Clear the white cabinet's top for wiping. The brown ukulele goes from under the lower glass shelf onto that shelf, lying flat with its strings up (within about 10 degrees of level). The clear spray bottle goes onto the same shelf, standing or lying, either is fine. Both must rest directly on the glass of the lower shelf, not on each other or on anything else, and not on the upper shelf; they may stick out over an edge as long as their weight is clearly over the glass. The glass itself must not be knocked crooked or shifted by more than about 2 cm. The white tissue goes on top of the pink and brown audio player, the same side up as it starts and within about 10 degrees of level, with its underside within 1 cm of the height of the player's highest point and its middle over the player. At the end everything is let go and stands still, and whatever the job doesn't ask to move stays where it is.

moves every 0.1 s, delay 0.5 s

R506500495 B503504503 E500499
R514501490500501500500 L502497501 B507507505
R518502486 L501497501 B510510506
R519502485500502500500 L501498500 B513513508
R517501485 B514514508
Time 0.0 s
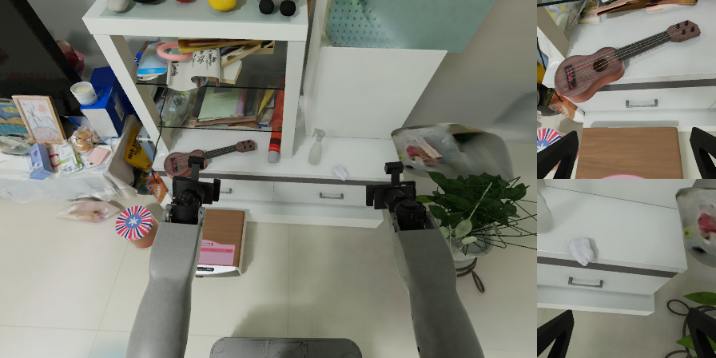C557 R593681360511562577599484500089e582650208 L447680364492561579599515498089e452650212 E500558

R516500486 B514515508
R516501486500501500500 B515515508
R518501485 B515514508
R518501485500502500500 B515514509
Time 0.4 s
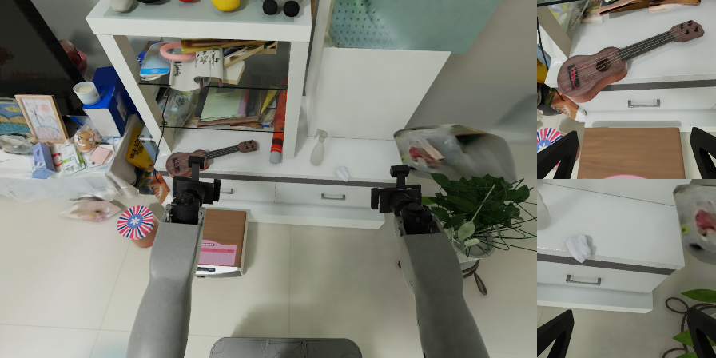C558 R598684354511563577599484500089e586652203 L447682360491561579599515500089e454653208 E500558

R517501486 B515514509
R516501486500502500500 B514514508
R516501485 B514515508
R517501485 B514515508
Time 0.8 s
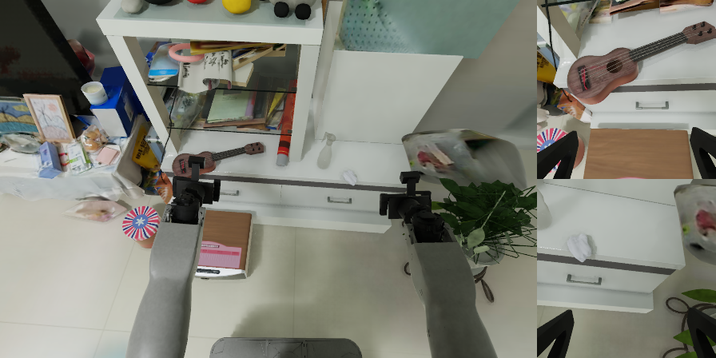C557 R602683351513563577599484496089e583651201 L445681365493561579599515498089e450652214 E500558

R517502484500501500500 B515515508
R517501485 B515514508
R516500485500502500500 B515514508
R516501485 B515514508
